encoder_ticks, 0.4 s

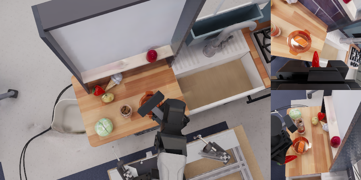R joints -25 58 30 -30 4 -53, 187 -140 73, 44 -29 -85, 35 -82 46, 22. Camera 154 41 966, 19 -7 -98, -29 -96 1
1764,2713,2385,1712,2099,1441,22

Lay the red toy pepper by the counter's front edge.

1808,2798,2340,1817,2155,1480,0
